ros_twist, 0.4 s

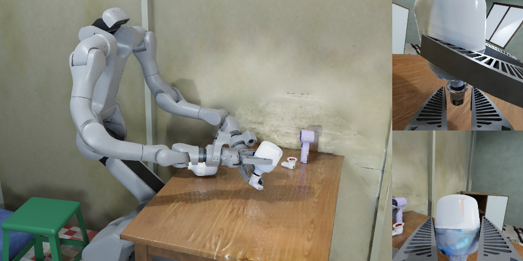R 667 -50 182, 91 41 -6, 41 -91 8, 104. L 629 -78 89, 53 -77 -35, -66 -64 41, 59. Camera 961 -1668 885, -32 88 -34, 94 34 0

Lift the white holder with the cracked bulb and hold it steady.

right_twist: {linear: {x: 0.000, y: 0.000, z: -0.001}, angular: {x: 0.00, y: 0.00, z: 0.00}}
right_gripper: {position: 0.093}
left_twist: {linear: {x: 0.002, y: -0.002, z: 0.000}, angular: {x: 0.01, y: -0.01, z: 0.01}}
left_gripper: {position: 0.000}
